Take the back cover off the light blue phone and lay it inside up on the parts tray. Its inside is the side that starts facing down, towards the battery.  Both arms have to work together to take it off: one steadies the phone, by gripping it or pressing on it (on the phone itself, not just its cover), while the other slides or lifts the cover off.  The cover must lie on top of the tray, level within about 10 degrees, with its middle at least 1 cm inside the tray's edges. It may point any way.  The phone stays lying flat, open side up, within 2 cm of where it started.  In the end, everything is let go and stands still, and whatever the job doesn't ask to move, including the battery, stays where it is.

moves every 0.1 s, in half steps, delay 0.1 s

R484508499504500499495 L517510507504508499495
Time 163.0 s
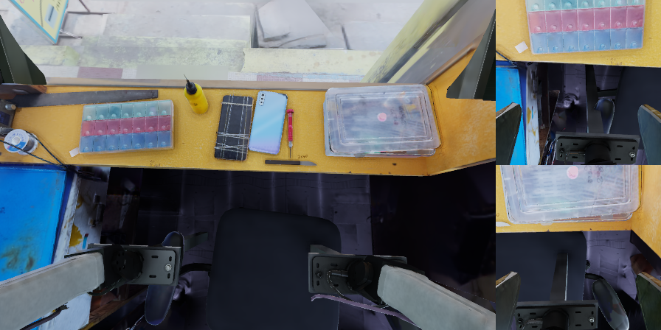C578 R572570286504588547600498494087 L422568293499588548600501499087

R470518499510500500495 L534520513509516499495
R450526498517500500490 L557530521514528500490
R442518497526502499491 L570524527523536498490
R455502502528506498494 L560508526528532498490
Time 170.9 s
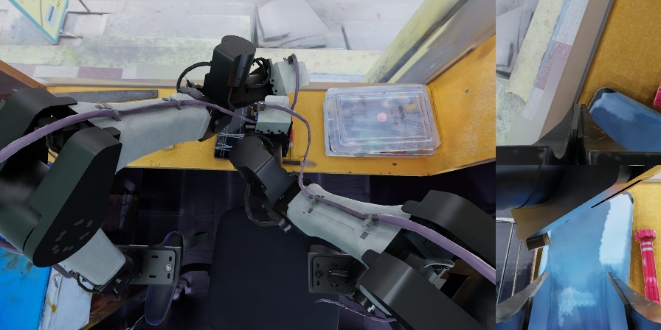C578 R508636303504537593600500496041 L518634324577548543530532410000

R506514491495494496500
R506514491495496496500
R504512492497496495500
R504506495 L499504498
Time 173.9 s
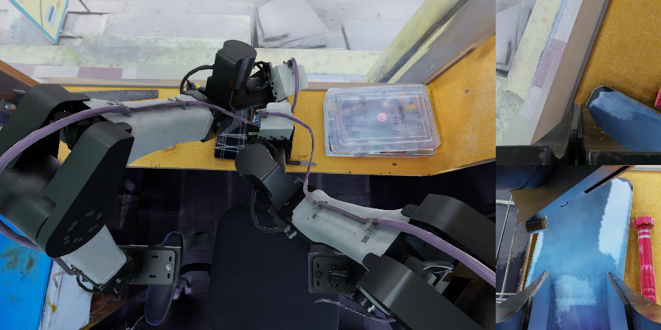C578 R509637300501537593600500500041 L518637324576549543530532410000

R503508483494498495500 L498508497
R503508483494498495500 L498508497
R504508485494498495500 L497510495
R504508485494498495500 L497508495
R504508488494498495500 L497508495
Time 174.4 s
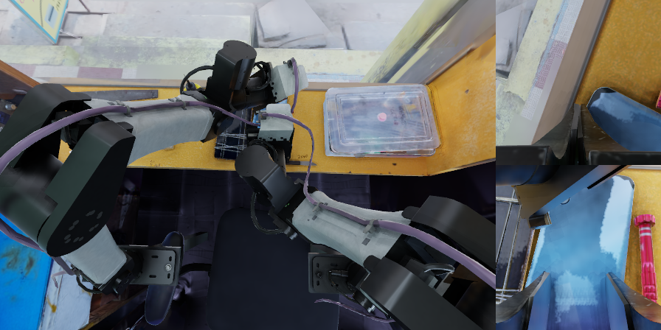C578 R509637299500538593600499500041 L518637324576548543530532410000

R505508489495500496500 L498508497
R505508494 L498508497
R504508495 L498508497
R505506497 L498508497
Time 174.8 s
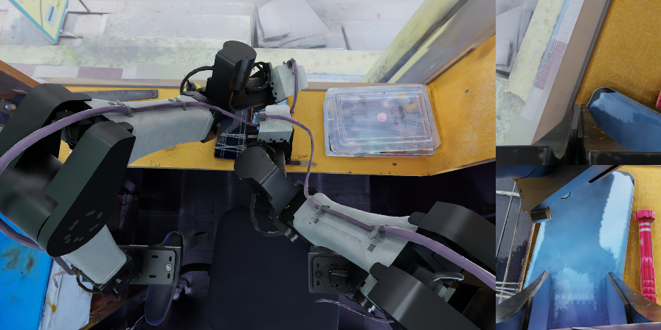C578 R509637298500539592600498501041 L518637324576548543530532410000

R503506498 L498508497
R503504498 L498508497
R503504498 L498508497
R503504498 L498508497
R502504499 L498508497
R502504499 L498506497
R502504499 L498508497
R502504499 L498506497
R502504499 L498506497
R502504499 L498506497
R502504499 L498506497
R502504499 L498506497
R502504499 L498506497
R502504499 L498506497
R502504499 L498506497
L498506497
R503498500500500500500 L499500498
R502494503501500502500 L502494499
R504492512502502503500 L507492503500500500500
R502492520504504502500 L513490508
R500492527504506502500 L514494510
R500492534504506502500 L517498510
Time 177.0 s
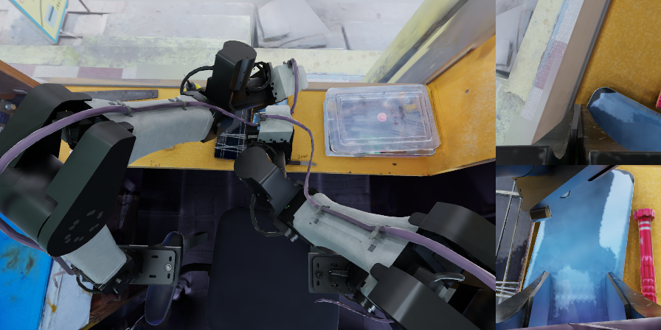C578 R509637298500539592600499500041 L518637324576548543530532410000

R499496537501508502500 L512504506497502500500
R499500533501506502500 L510506503
R499502523 L507506500
R499502516 L508504497
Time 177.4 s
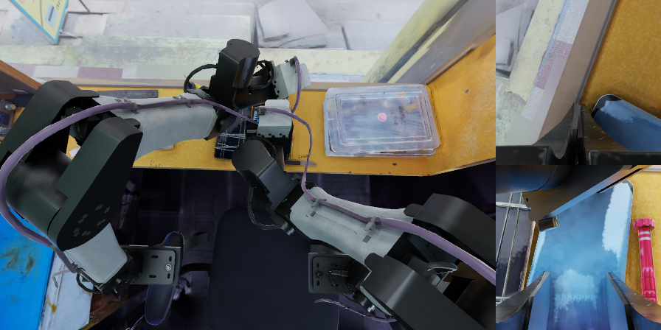C578 R509637301502539592600498498041 L519638326576549543530533410000

R499502506502500503500 L505504489
R500502500 L504502485
L503502483496504501500
R501502494501498502500 L502502479496504501500
R502502489501496502500 L500504473494504502500
R504502488 L501502470496504501500
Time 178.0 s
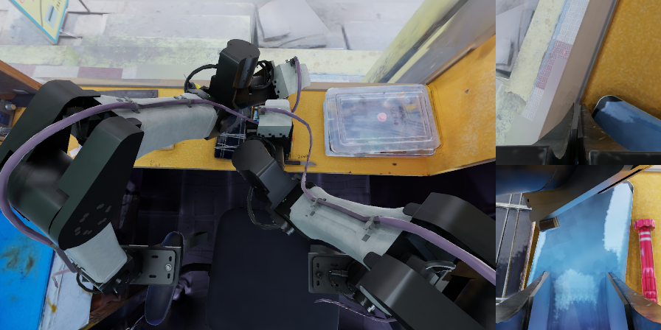C578 R509638301502539592600499498041 L519638326576548544530533411000

R502502486 L501500470496506501500
R502502486 L500500468494506502500
R500502490 L499500471492504503500
R501502492 L499502471492504503500
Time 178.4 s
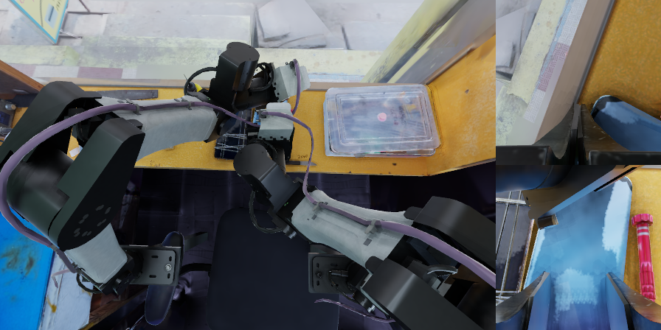C578 R509637300502538592600499499041 L519638325576547544530534411000

R501502494 L499500474492504503500
R501502494 L499500474492504503500
R501502494 L499500474492504503500
R501502494 L499500474492504503500
R501502494 L499500474492504503500
R501502494 L499502474492504503500
R500500493 L499498474494504502500
R500498490498496501500 L499494474494504502500
R501498487 L498494472494504502500
R501498484498494501500 L498492472494504502500
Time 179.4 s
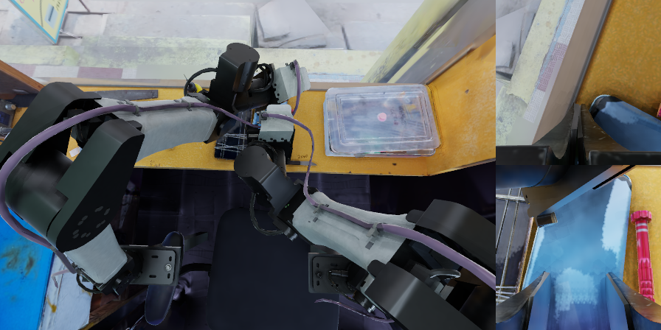C578 R510637298501539592600499499041 L519638325577547543530534411000

R497498482498492501500 L497492471494504502500
R498498480500492503500 L497492468494504502500
R495498486500494503500 L497492471494504502500
R495498489500494503500 L497494471494504502500
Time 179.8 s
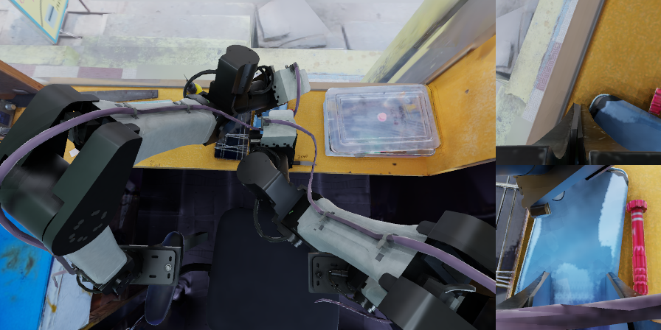C578 R511637296500539592600498501041 L519638323577548543529533410000

R494498487500494503500 L497494471494504502500
R494498487500492503500 L497494471494504502500
R494498487500492503500 L498496472494504502500
R493500493500494503500 L497496475494504502500
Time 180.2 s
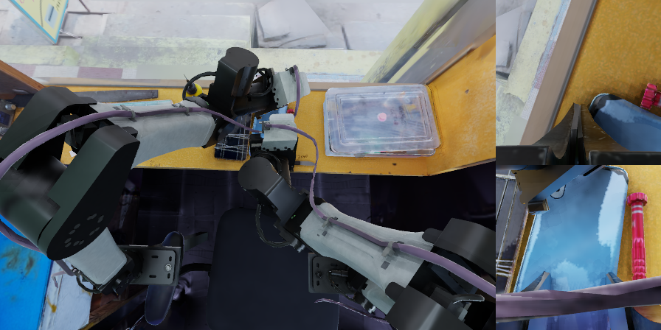C578 R511637294499539592600498502041 L519638322577548542529533410000

R492500496500494503500 L497498475494504502500
R493500497 L498496477494504502500
R492500499 L498496477494504502500
R492500499 L498496477494504502500
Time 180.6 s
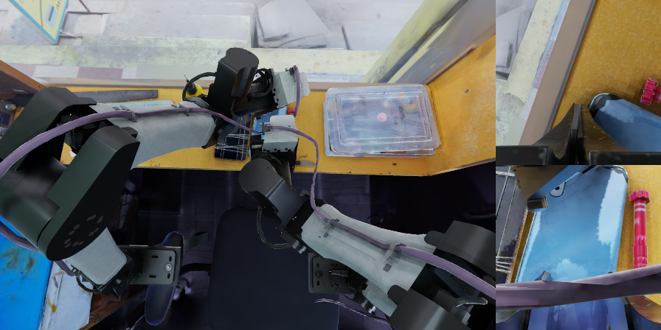C578 R511637294499539592600498502041 L519638322577548542529533410000

R492500499 L498498477494504502500
R494498499 L497498478494504502500
R494498499 L499498481494504502500
R494498499 L500500483494504502500
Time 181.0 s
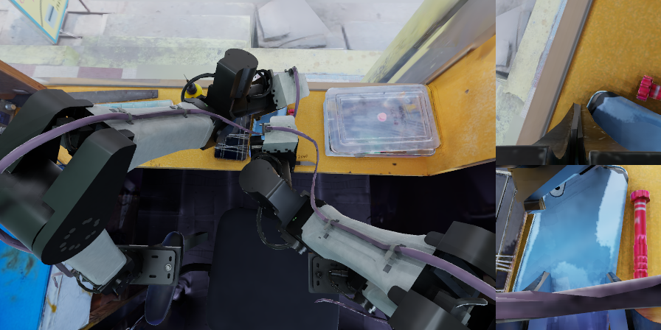C578 R511637293498539592600498503041 L518638321577548542529533410000

R496498501 L501500484494504502500
R494498502 L502500486494504502500
R494498502 L502500486496504501500
R494498502 L502502489
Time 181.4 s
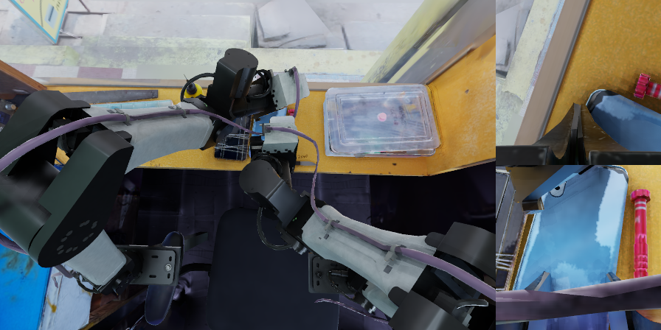C578 R511637293498539592600498503041 L518638320576549542528532410000

R496498501 L503502490
R496498501 L502502489
R496494501 L503502493
R494490502 L500502497
R494484499
R493478497
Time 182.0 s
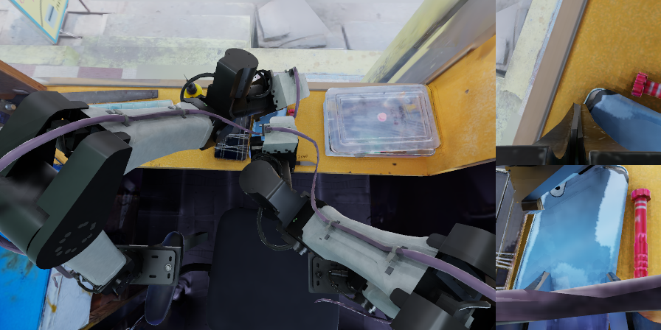C578 R511637293498540592600498503041 L518638320576550541528532409000

R490474490497502502519
R488472486495506503519
R482468478489512505539
R481468477487516506528
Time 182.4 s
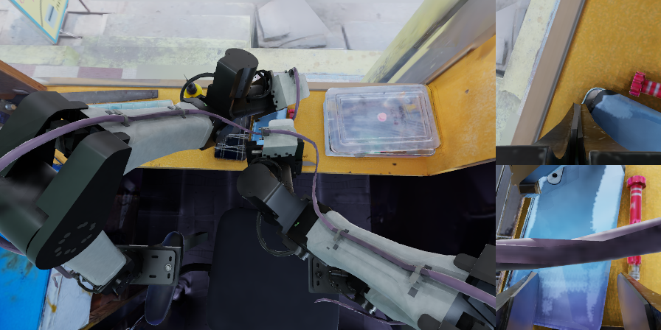C578 R511637288499545589600494504070 L518638319576550541528532409000

R485468486492516506517
R489472488495518506500
R491472491499518508500
R490472492500516507500
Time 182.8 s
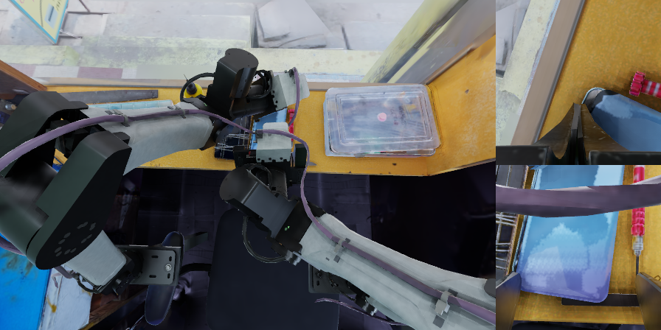C578 R510637283505553585600492499086 L518638319576550541528532409000

R489472495501514509500
R486466505505514511500
R476460514511512516500
R473464514514510517500
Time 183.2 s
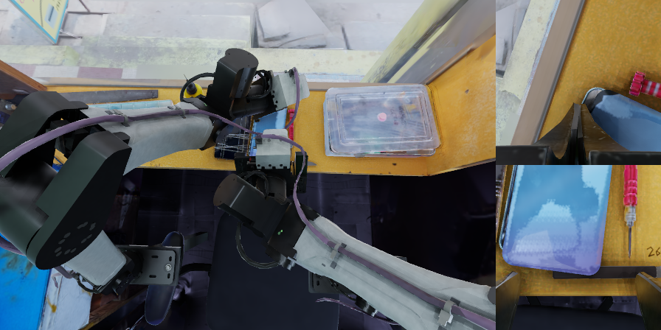C578 R512639279509558581599489497086 L518638319576550541528532409000

R472466515516510516500
R474466518516508516500
R474466523513508515500
R474466526513506515500
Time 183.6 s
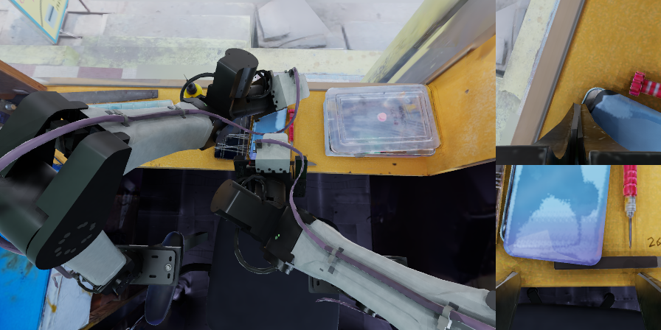C578 R512639278510557582599489496086 L518638319576550541528532409000

R474464526513506515500
R474464526515506514500
R474464526515506514500
R474466526515506514500
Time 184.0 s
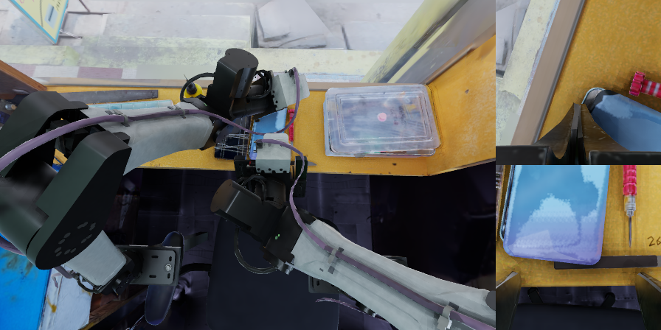C578 R511639278510557582599490495086 L518638319576550541528532409000

R477470523512504514500
R483478517510504510500
R489486512506502508500
R491490509505502507500
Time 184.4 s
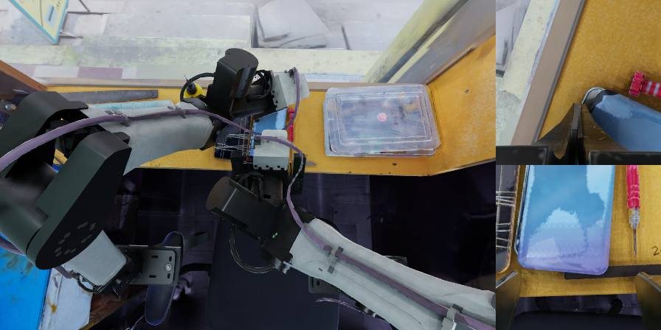C578 R509636280509554583600493493086 L518638319576550541528532409000

R493494505
R496496501
hold
hold
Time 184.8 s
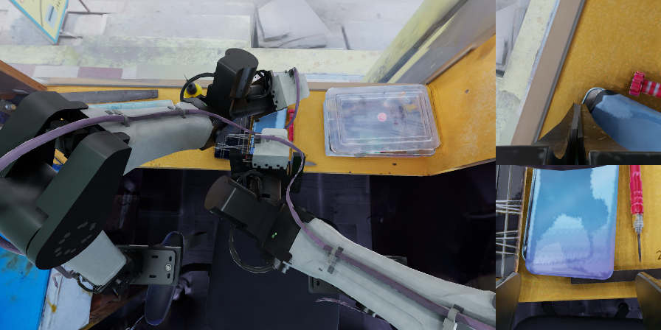C578 R509635281509553584600495493086 L518638319576550541528532409000

hold
R500504500499500498500
R498510501498498497500
R498516501497498495500
R497522500494498492500
R499528498494498487500
R500530497494498487500
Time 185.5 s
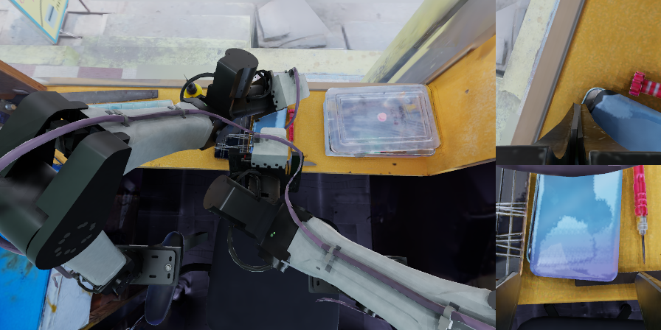C578 R507636281509553584600495492086 L518638319576550541528532409000

R504526499493500490500
R507522503493500490500
R505518504494502492500
R508518504494502492500
